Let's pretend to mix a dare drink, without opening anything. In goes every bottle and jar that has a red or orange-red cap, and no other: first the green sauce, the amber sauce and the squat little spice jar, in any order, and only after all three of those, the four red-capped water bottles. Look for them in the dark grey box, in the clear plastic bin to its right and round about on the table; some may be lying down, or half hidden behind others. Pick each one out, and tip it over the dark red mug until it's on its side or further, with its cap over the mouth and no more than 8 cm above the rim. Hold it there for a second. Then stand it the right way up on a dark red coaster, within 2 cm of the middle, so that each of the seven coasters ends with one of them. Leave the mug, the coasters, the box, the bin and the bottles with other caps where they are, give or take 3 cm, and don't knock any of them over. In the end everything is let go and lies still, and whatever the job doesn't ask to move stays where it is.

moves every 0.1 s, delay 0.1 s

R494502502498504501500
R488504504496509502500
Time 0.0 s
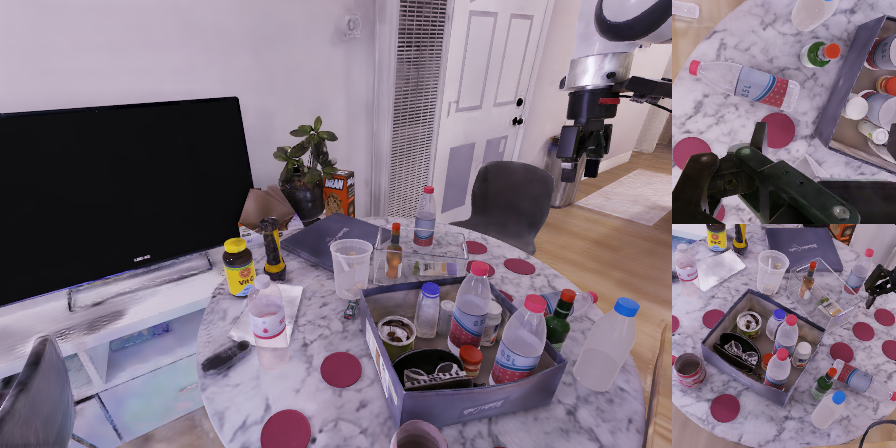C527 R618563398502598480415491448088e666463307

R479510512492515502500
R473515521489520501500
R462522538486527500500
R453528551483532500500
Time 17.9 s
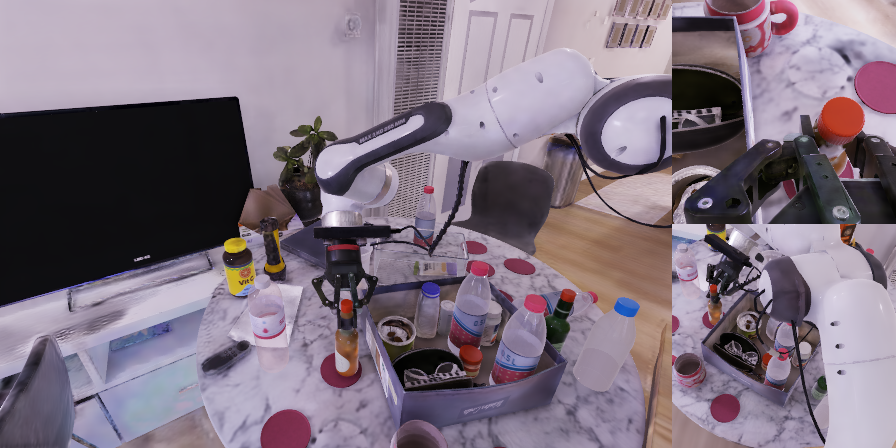C527 R503622365503570429400500496027e594525354

R489497504501506500490
R489497504501506500490
R489497504500506500490
R491497502500506499490
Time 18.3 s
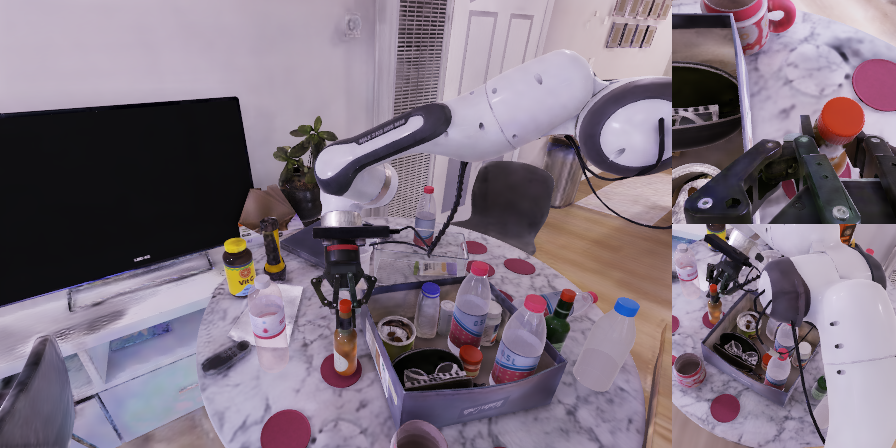C527 R502622365502571429400500497027e594525354

R493498501499505500490
R495499500499503500490
R498500499
hold
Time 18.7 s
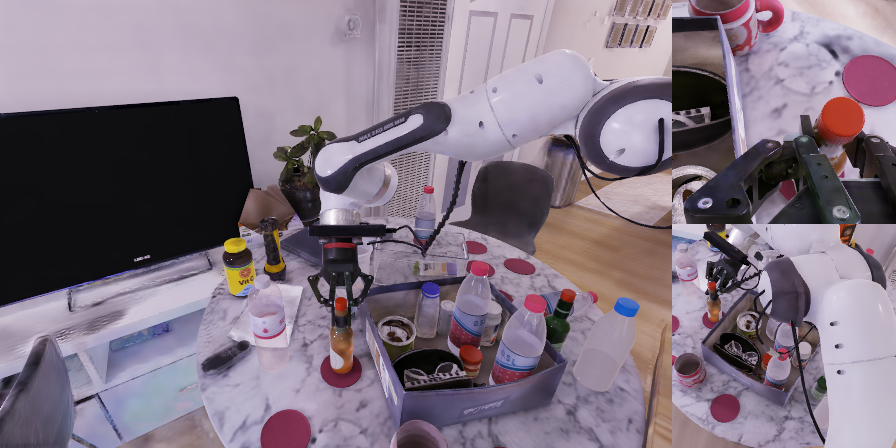C527 R500621366500571429400500501027e594526354

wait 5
R499501501
R498504502501500501490
R499504500
R501504498500500500490
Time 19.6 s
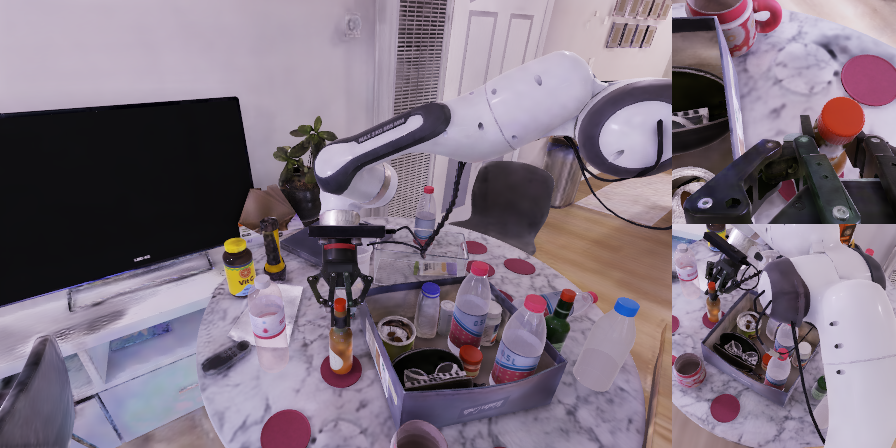C527 R500622366499571429400500502027e593526354

R502502497499499500529
R502501497499499500529
R501500497499499500529
R502500498500499500521
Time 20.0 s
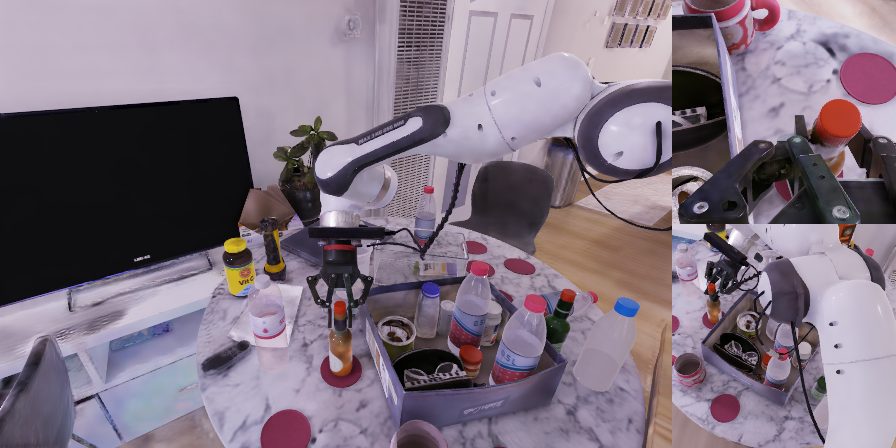C527 R500622366499570429400500502040e593526354

R503501498500499499512
R503502498
R503502498
R503502498
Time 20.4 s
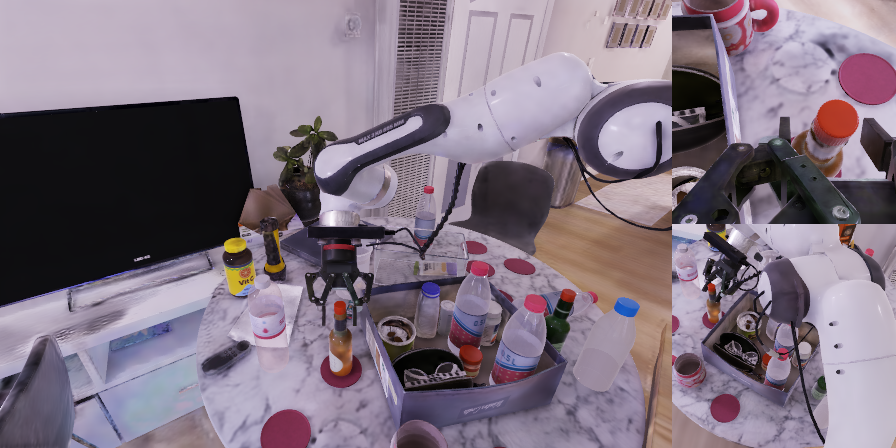C527 R500622366498570429400500502056e593526354

R503502498
R503501499
R503501499
R503501500
R502501501
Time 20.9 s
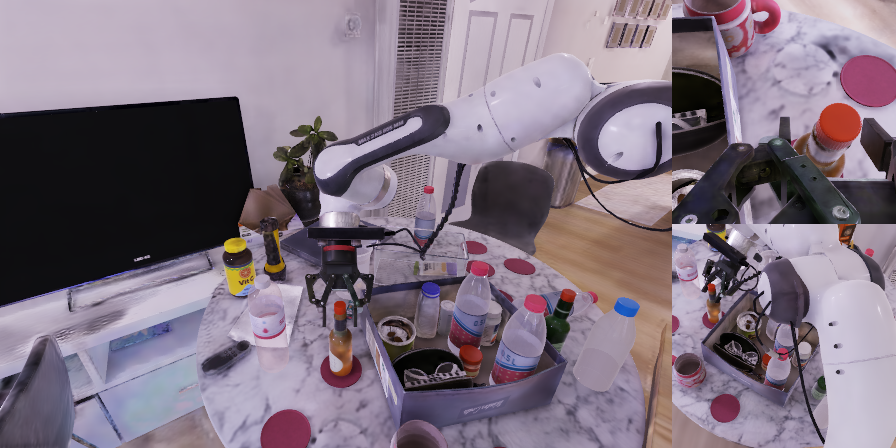C527 R500622365499570429400500502056e593526354

R506496504500499498500
R508490507499499497500
R509480519500500496500
R508471533502501497500
R504470542506505498500
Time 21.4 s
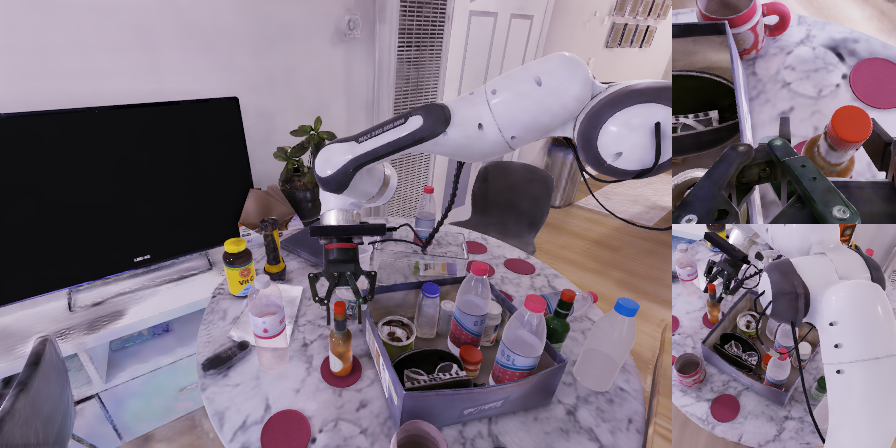C527 R502620366502570428400503500056e594526355

R500472546509508500500
R508478535512511498500
R516483524515513496500
R529489510518516493500
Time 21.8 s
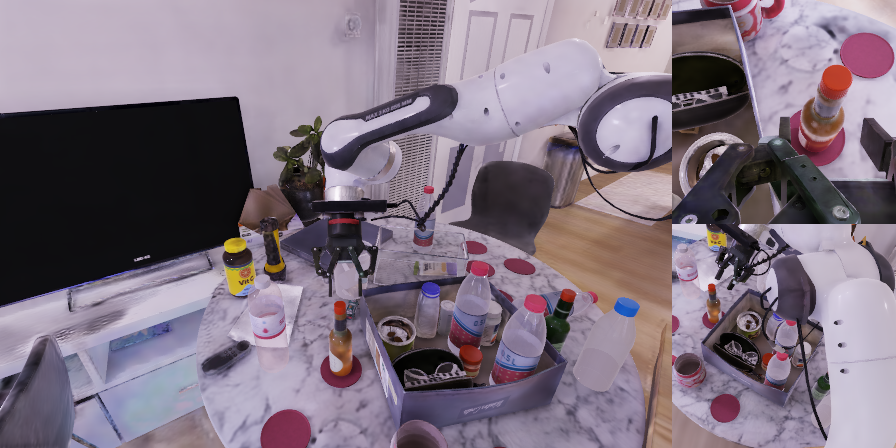C527 R503613378498575434400504507056e596522356

R541493498520517491500
R553498485523520489500
R563500477525522488500
R577506466527525487500
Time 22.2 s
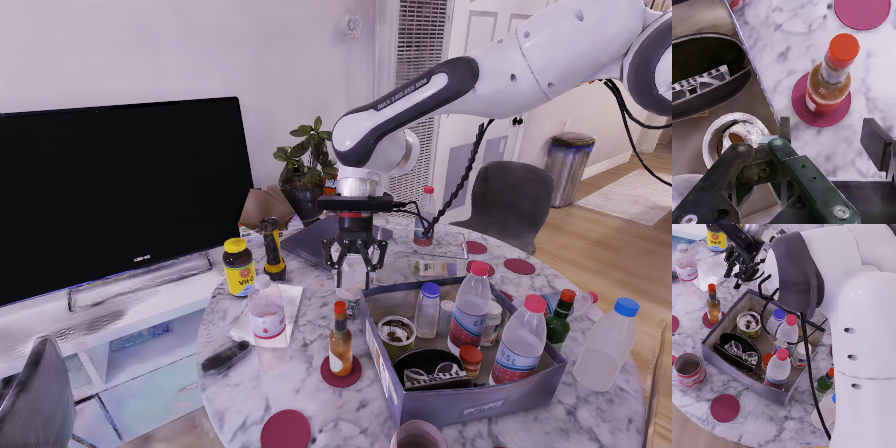C527 R508612383494587452404507525056e600505348

R593516456528528484500
R603526448526528483505
R610535444523527483500
R604537448521525485500
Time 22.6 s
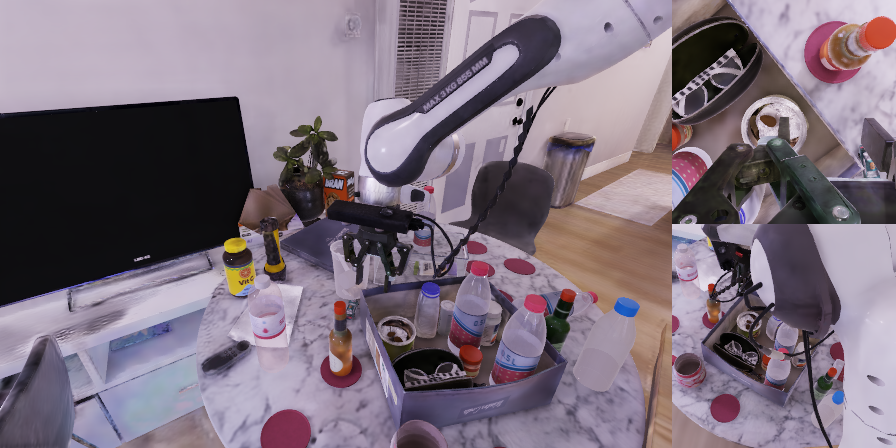C527 R521611377496598483414505552059e608485331

R586526460521523489500
R563512471520521493500
R549505477520520496500
R539506483518518497500
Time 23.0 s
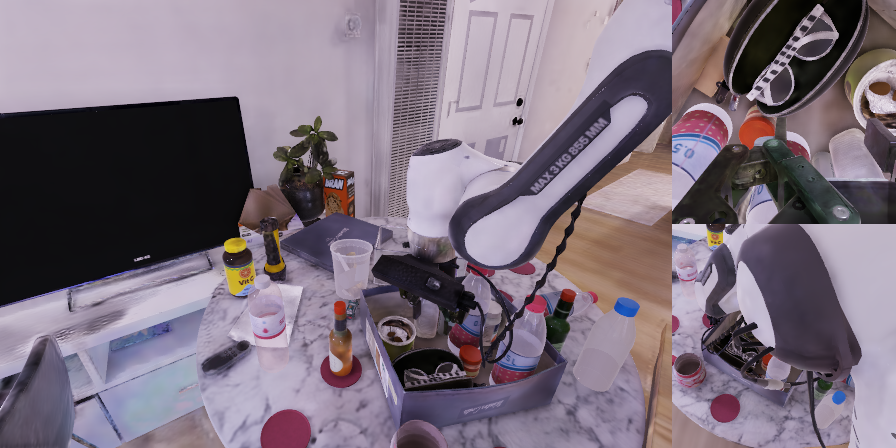C527 R546623366511599505429504570061e614477320

R534510486516516498500
R524512492511511499500
R516513497507508501500
R511511501504505501500
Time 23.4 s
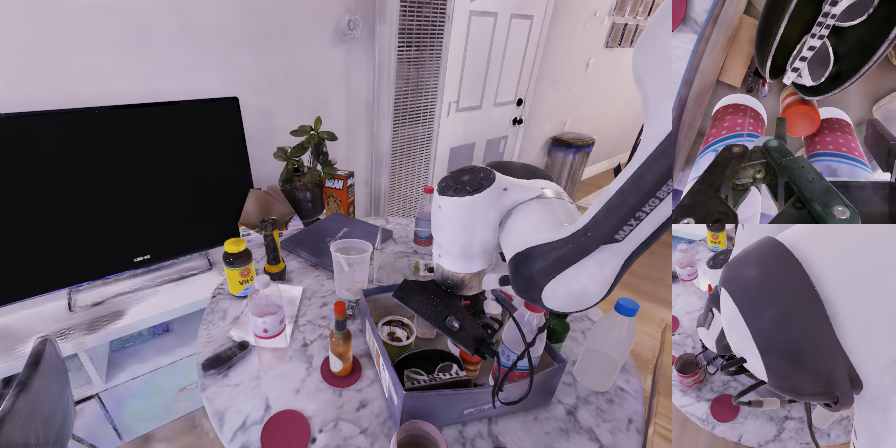C527 R557626361518597518440496580061e615476314

R509511504502503500500
R505507504
R500504503
R497501503
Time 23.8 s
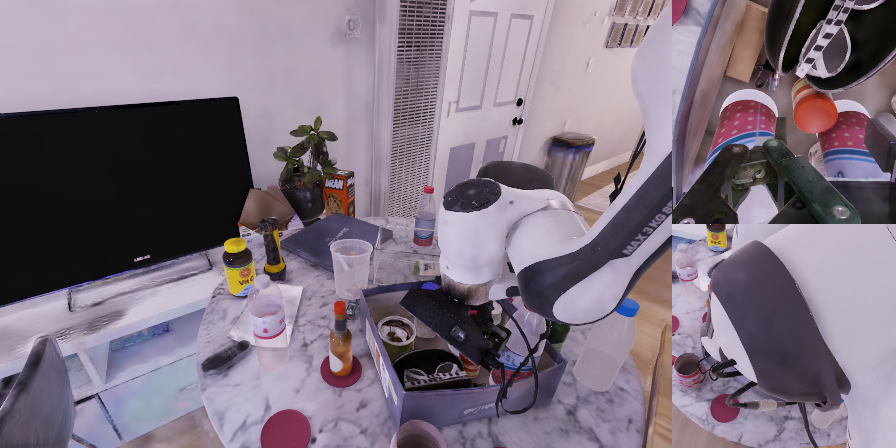C527 R562630361521596519443497582061e614476314

R495499502
R495499502
R496499502
R498500501
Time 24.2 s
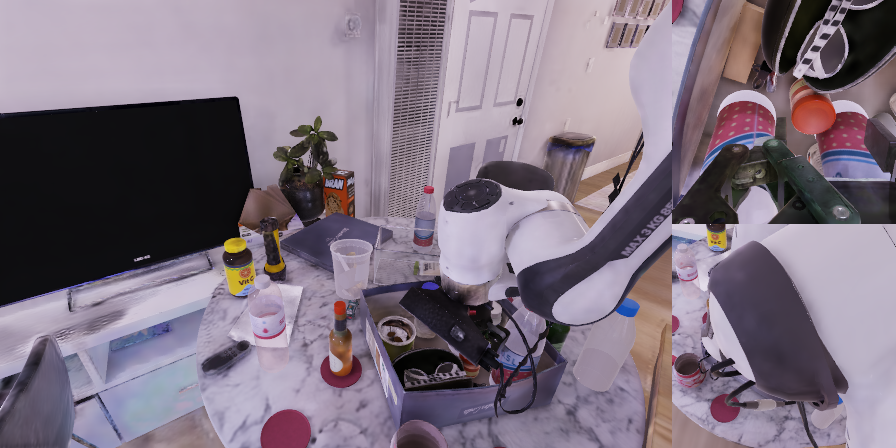C527 R561630362520596519443495582061e614477314

hold
hold
hold
hold
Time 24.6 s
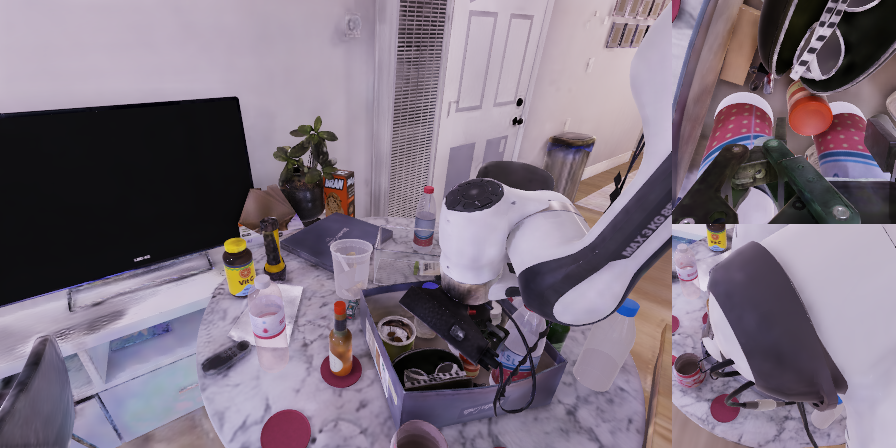C527 R561630362519596519443495582061e614477314

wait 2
R502506502500500498500
R504512504501499497500
R508523507502499494500
R509532510503498492500
R508534511503498491500
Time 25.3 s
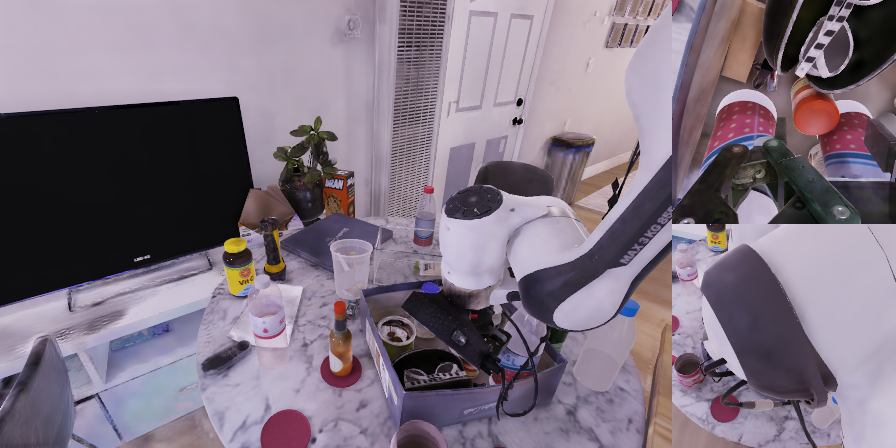C527 R563633362522596520443496582061e611478313

R505534511503497492500
R502530509502497493500
R500526507502498494500
R498519506501498495500
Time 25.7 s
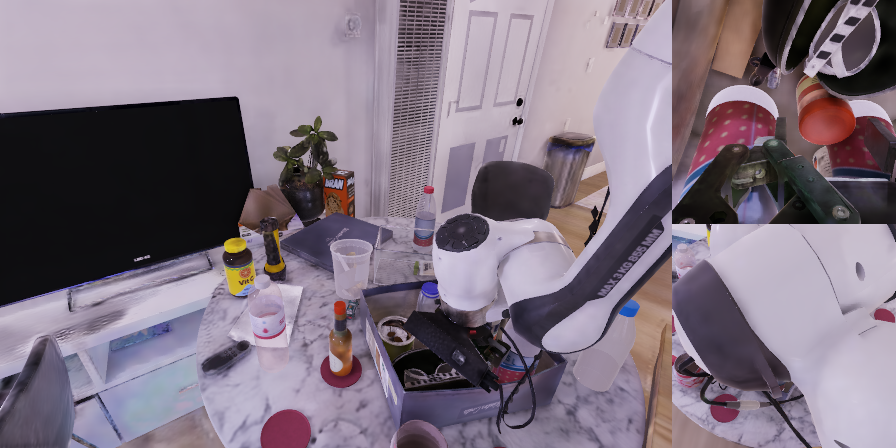C527 R567641365529593523441498581061e604484312

R497514504500499497500
R496509502
R495506501
R495504500
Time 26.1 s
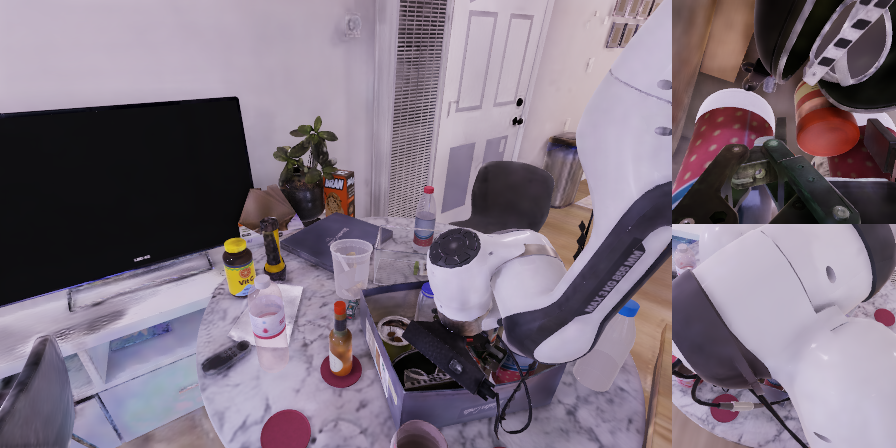C527 R567645366531592525440498580061e600488311

R495503499
R496503499
R496503499
R497503499499500499460
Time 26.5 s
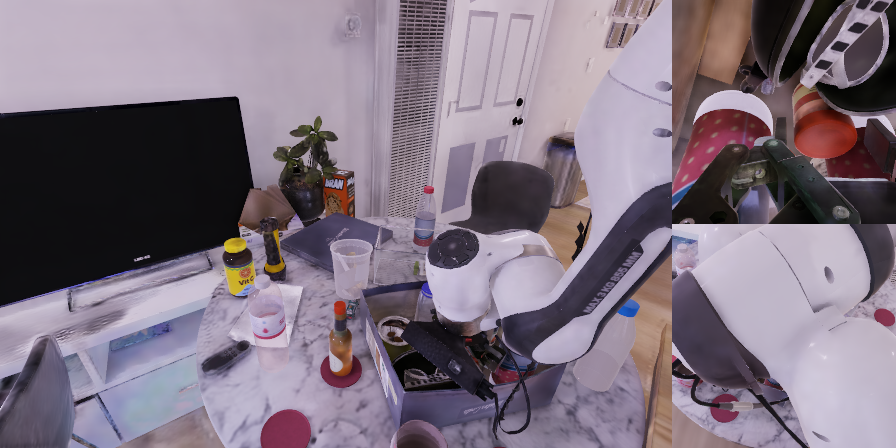C527 R567645366531592525440498580061e600488311

R499502500499500499460
R501501500499500499460
R501500500499500499460
R502500500499500499460
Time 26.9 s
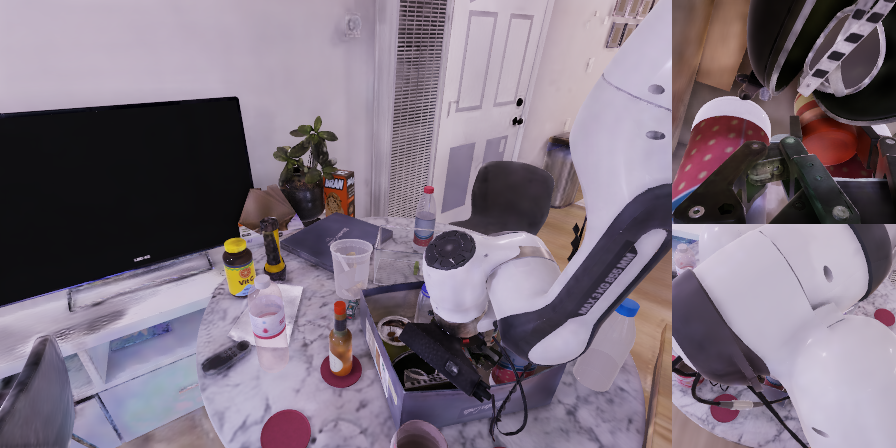C527 R566646366531592525440499580043e599489312

R502500500500500499460
R502500500500500499460
hold
hold
hold
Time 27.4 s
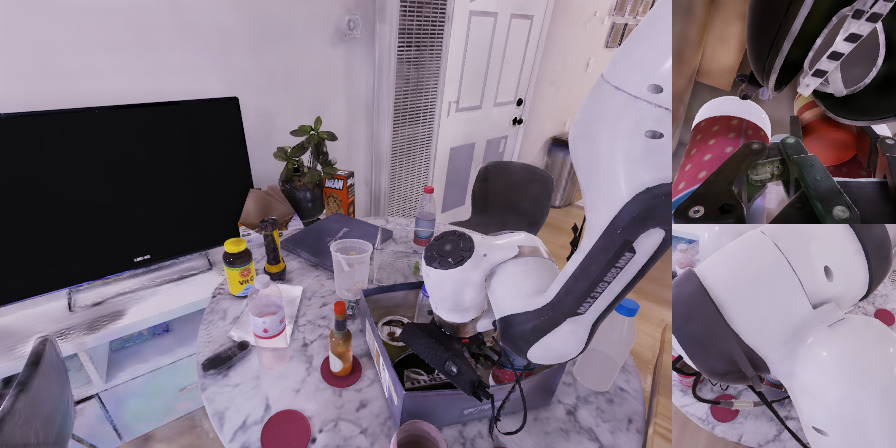C527 R566646366531592525440499580043e599489312

hold
R501495499499500501490
R501490498499501502490
R501481497498502504490
R502473496498503506490
R502462495497505508490
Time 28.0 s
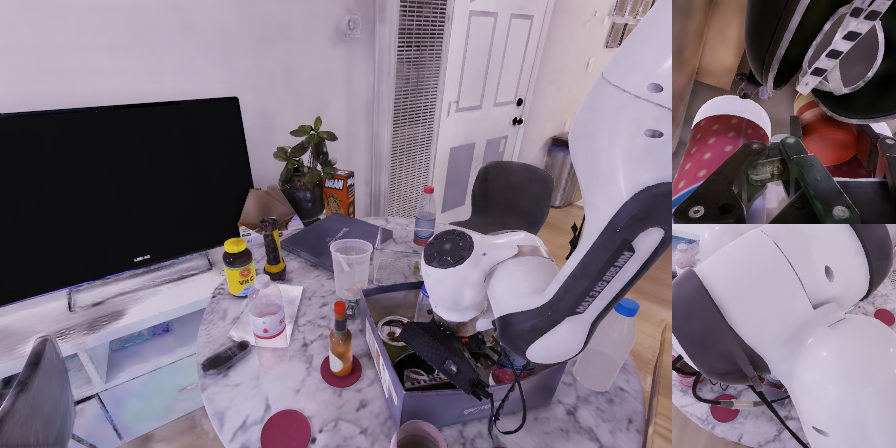C527 R566645367531592524441499581043e600488312

R504455493496506510490
R503453490495505511490
R503454487494505511490
R502456484494504511490
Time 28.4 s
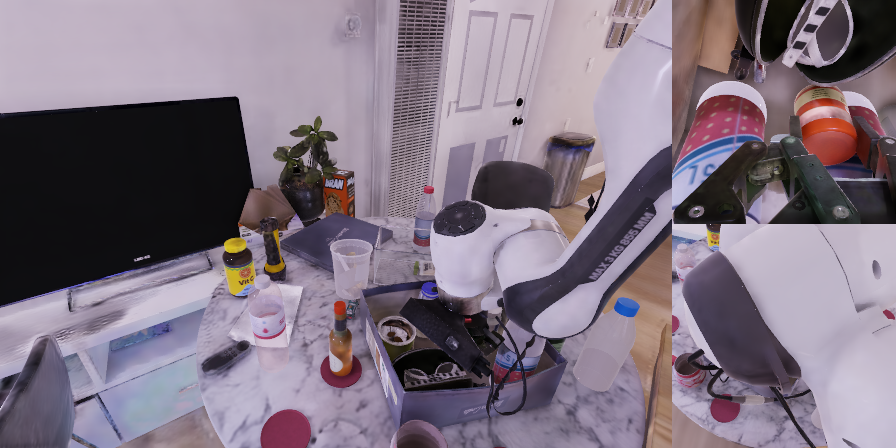C527 R565636367525594521445496583043e607482314

R500457483494504511490
R500463484495503510490
R501469485495502509490
R503476487496502507490
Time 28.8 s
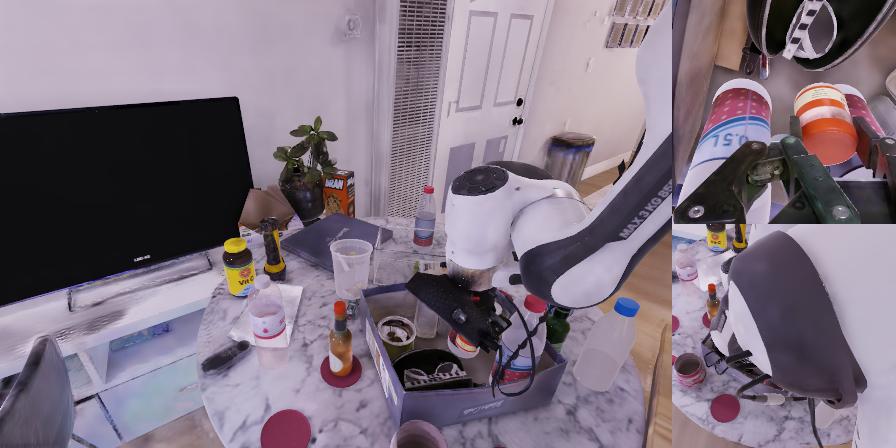C527 R563625365517597516449495586043e618474316

R504481489497501506490
R504486492498501504490
R503490493498500503490
R503492494499500503490
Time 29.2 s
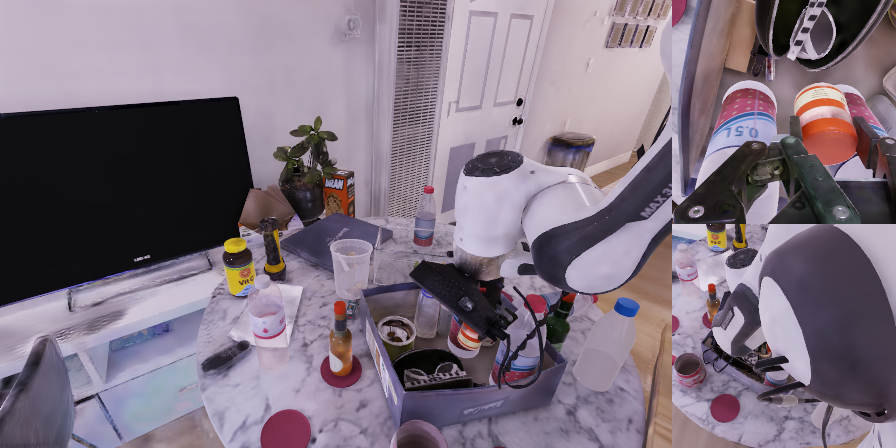C527 R564622363514598515450495586043e623472316

R503493495
R503493495
R502493496
R502494496
